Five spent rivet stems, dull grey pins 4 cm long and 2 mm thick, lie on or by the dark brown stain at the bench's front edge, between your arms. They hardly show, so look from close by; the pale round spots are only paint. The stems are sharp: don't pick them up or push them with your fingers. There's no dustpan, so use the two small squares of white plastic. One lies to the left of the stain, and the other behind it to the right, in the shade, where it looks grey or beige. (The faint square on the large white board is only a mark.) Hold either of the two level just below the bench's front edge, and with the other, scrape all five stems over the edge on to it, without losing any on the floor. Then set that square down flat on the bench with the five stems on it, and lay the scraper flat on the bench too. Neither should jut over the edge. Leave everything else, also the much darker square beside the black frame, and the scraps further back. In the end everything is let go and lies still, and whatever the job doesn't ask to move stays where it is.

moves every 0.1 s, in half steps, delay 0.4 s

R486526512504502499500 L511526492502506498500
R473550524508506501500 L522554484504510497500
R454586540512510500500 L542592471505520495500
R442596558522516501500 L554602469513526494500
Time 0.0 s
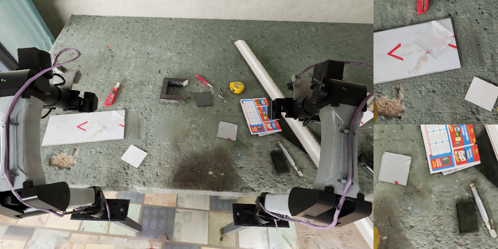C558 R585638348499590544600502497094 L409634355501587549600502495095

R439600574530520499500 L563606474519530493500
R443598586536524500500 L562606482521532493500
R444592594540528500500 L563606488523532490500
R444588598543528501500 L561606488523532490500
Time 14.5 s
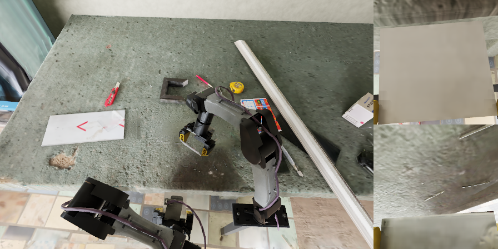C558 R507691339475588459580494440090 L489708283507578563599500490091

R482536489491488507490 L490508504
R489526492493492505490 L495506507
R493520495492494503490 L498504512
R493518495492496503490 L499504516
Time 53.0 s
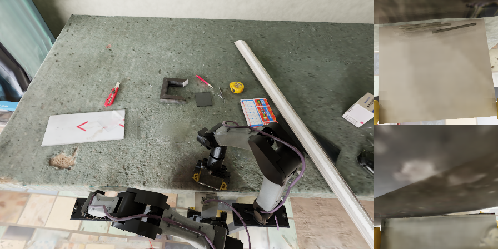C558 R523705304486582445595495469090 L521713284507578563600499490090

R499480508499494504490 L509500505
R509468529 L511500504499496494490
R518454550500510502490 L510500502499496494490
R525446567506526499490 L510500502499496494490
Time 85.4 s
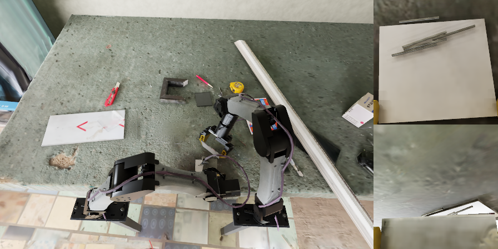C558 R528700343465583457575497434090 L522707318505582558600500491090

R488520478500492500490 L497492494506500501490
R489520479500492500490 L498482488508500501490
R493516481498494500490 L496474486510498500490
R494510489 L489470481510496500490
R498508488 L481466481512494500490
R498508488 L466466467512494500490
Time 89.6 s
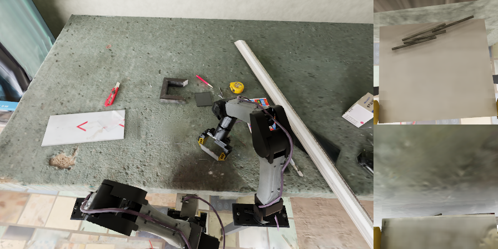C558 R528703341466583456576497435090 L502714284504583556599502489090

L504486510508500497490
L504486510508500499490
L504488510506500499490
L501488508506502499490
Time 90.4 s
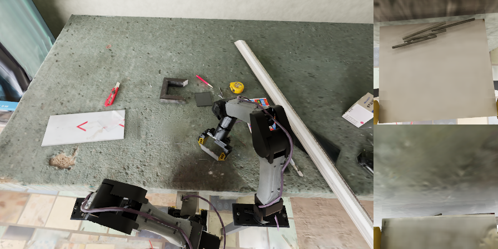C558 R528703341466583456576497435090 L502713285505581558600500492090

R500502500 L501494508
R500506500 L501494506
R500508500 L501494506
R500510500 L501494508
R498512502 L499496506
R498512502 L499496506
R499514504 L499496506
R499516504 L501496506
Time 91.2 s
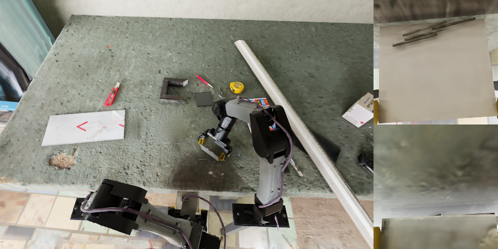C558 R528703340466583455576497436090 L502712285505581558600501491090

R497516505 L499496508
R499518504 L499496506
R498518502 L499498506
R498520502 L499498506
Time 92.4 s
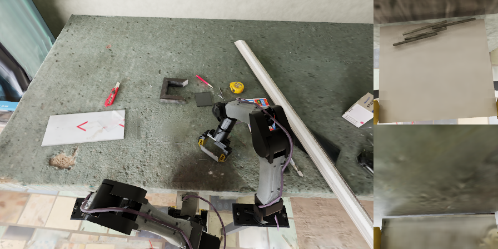C558 R528705340465583456576498435090 L502712285505581558600501491090

L499498506
R500498500 L501498506
L499498506
R498498500 L499498506
R498498498498498498490 L499500506
R493498495 L499502504502500500490
R489498492498494498490 L499502504
R477498483500490498490 L498504502
R470498478500486498490 L498506502500500500490
R467498473500484498490 L498504502
R467498473500484498490 L498504502
R471498472502484498490 L498506502
R471498472502484498490 L498506502
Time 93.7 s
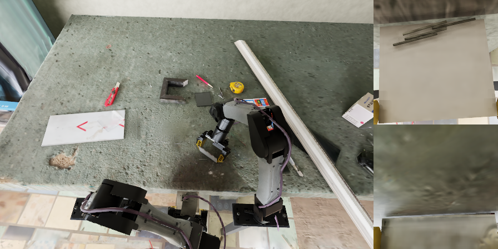C558 R524705338468583454580497440090 L502712285505581559600501491090

R473498472502484498490 L498504502
R473498472502484498490 L498504502
R475498471502484498490 L498506502
R475498471502484498490 L498506502
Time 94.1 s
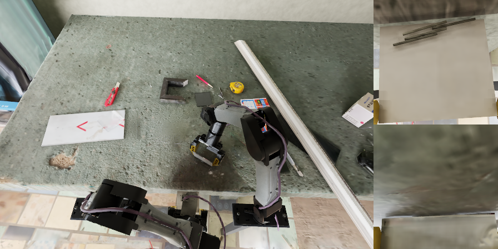C558 R518705333473582450585497448090 L502712285505581559600501491090

R477498469502484498490 L498504502
R477498469502484498490 L498506502
R479498469502484498490 L498506502
R479498469502484498490 L498506502
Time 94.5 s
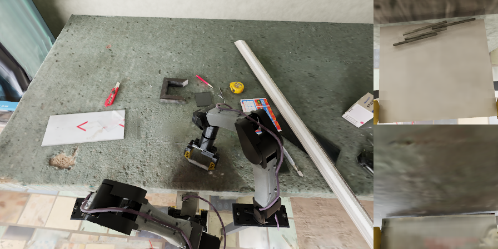C558 R513705327478582448590497457090 L502712285505581559600501491090

R481498469502486498490 L498504502
R481498469502484498490 L498506502
R481498467502484500490 L498506502
R483498466502484500490 L498506502
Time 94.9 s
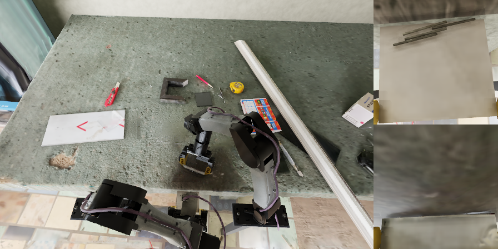C558 R509705322482582446594497465090 L502712285505581559600501491090

R482498462502484500490 L498504502
R482498460502482500490 L498506502
R481498454502480500490 L498506502
R480498448502478500490 L498506502
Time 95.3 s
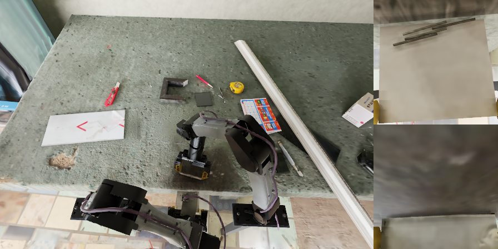C558 R505705315488582445597497475090 L502712285505581559600501491090

R481498446502478500490 L498506502
R483498446502478500490 L498504502
R491494467502486500490 L498506502
R496492488502494500490 L498506502
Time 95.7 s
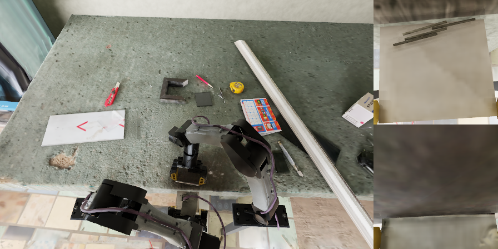C558 R502705308494582444599497485090 L502712285505581559600501491090

R507480519 L498506502
R514470538 L498506502
R531456556504514497490 L498506502
R549452567507528495490 L498506502
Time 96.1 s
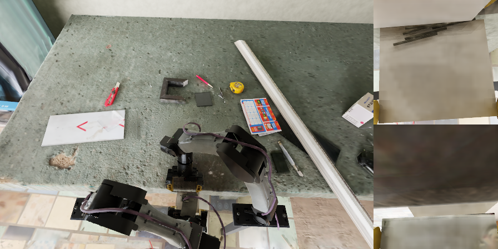C558 R499705300500582443600497495090 L502712285505580559599501490090

R550460551507526493490 L498506502
R554450546509530495490 L498506502
R556442546511536494490 L498506502
R548450537509530495490 L498506502
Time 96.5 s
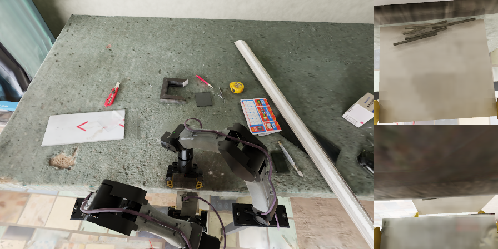C558 R501702306497582443599497490090 L502712285505580559599501490090

R556448546509536493490 L498506502
R558450548509540493490 L498506500
R553458538509534493490 L498506500
R557452542509536493490 L498506500
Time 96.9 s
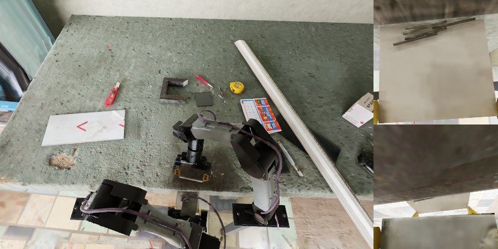C558 R507697312490584446597496477090 L502712285505580559599501490090

R560448545511538492490 L498506500
R552456534509532493490 L498506500
R557450542509538491490 L498506500
R559448543509540491490 L498506500
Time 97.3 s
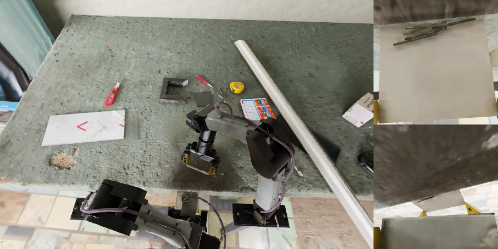C558 R514691320481586452590496457090 L502712285505580559599501490090

R551454539509534493490 L498506500
R554446546513538494490 L498506500
R554442550513540494490 L498506498
R547446543513534494490 L498508498
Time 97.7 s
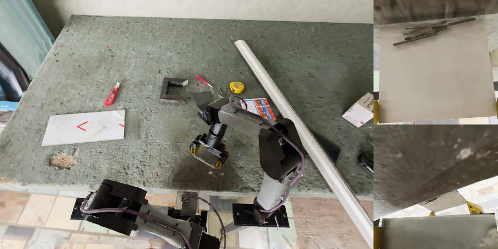C558 R520687325476587456583494444090 L502712285505580559599501490090

R550446545513536492490 L498506498
R549450539511534492490 L498506498
R549450539511534492490 L498506498
R541458528511526494490 L498506498
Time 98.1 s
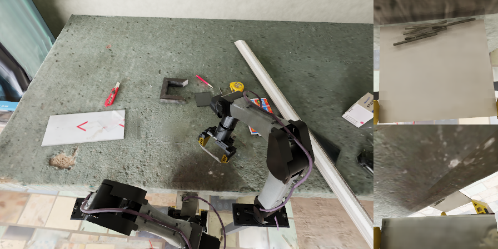C558 R528681333470588464569494428090 L502712285505580559599501490090

R536460525511522494490 L498506498
R531462519509520495490 L498506498
R530460522512518496490 L498508498
R532464521512518496490 L498506498
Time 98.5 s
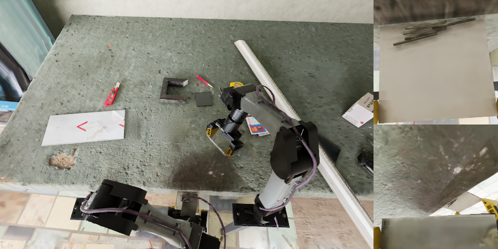C558 R534677339467590471557494418090 L502712285505580559599501490090

R529466518509516495490 L498506498
R527466516511516494490 L498506498
R525466518511514494490 L498508498
R527468516512514496490 L498508498
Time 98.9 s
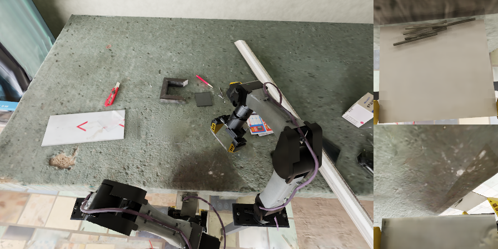C558 R536675342466590474551494414090 L502712285505580559599501490090

R525468514512514496490 L498506498
R520472511510510496490 L498506498
R515472508510508496490 L498508498
R515474508510506496490 L498508498
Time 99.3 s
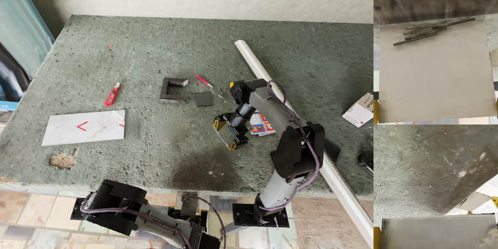C558 R538674343465591476547494412090 L502712285505580559599501490090

R515476506510506496490 L498506498
R515476506510506496490 L498508498
R513478504510504496490 L498508498
R509484503506502499490 L498506498
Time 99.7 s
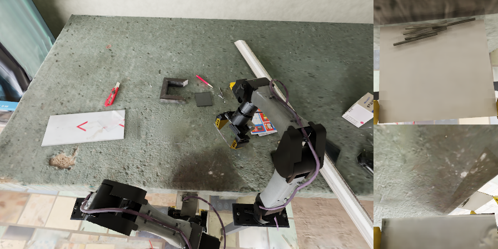C558 R539673344465591477545494411090 L502712285505580559599501490090

R504494501 L498506498
L498508498
R500504502 L498508498
R498504500 L498508498
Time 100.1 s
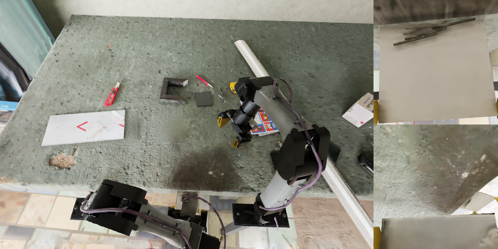C558 R540670345466592481543497410090 L502712285505580559599501490090

R498504500 L498508498
R498504500 L498506498
R498504500 L498508498
R498504500 L498508498
R498504500 L498508498
R498504500 L498508498
R498504500 L498508498
R498504500 L498508498
R498504502 L498508498
R498504502 L498508498
L498508498
L498508498
L498508498
L498508498
L498508498
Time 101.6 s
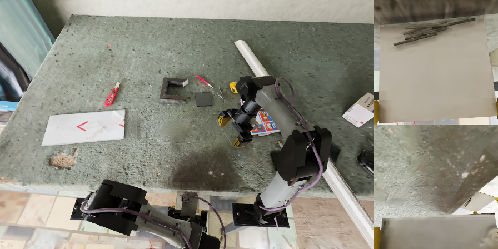C558 R541670345466592481542497409090 L502712285505580559599501490090

L497508496
L497508496
L497508496
L497508494
L497510494
L497510494
L497510494
L497510492
L497510492
L497510492
L495512493
L495512493
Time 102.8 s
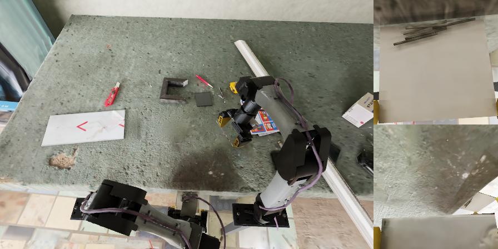C558 R541670345466592481542497409090 L502712285506580560600500490090

L495512493
L495512495
L495512495
L497510494
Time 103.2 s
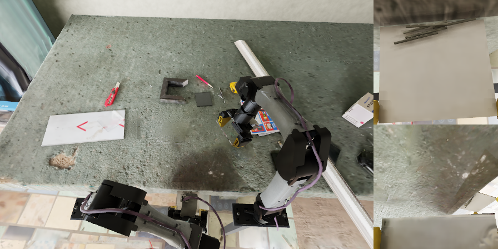C558 R541670345466592481542497409090 L502711285506579561600500490090

L497510494
L497510494
L497510494
L497510494
L497506494
L499504494
L501502494
L501502496
L501500496
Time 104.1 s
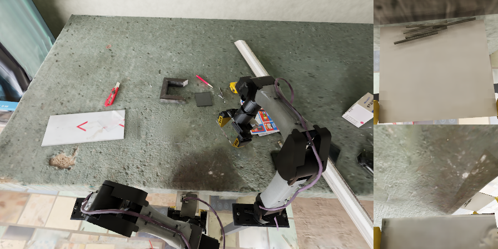C558 R541670345466592481542497409090 L502712285505579561600501490090

L502500498
hold
hold
hold
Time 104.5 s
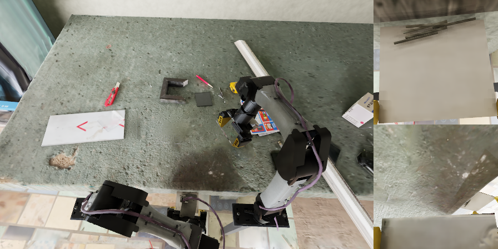C558 R541670345466592481542497409090 L502713285505580560600501490090

hold
hold
hold
hold
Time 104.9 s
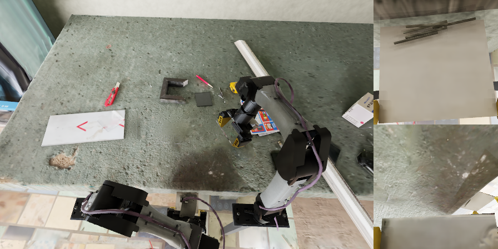C558 R541670345466592481542497409090 L502713284505581559600501491090

R504510512509494493490 L502498498506500499490
R508522525518486485490 L500500498512502500490
R514532536527478478490 L501496494516502500490
R516540540530474473490 L501492492518502499490
R519546542530472471490 L502480488516502500490
R519546544532472471490 L504468487514500498490
R522546547534472470490 L503456493510500500490
R520544550536472468490 L502450500510500500490
